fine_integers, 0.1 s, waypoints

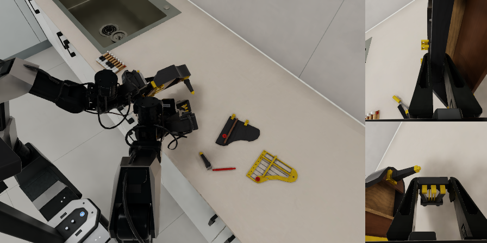R 449 -106 96, 94 -2 -34, -29 -54 -79, 33. L 441 27 131, 96 -17 -23, -27 -83 -49, 14. Camera 96 -385 750, 40 33 -85, 63 -77 -1
44932,-10581,9567,-19314,10682,-13759,3318,44053,2691,13104,-21707,7942,-17978,1441

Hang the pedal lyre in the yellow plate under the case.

43946,-9062,9567,-16341,12266,-12971,0,44014,2600,13111,-21667,8030,-17995,0
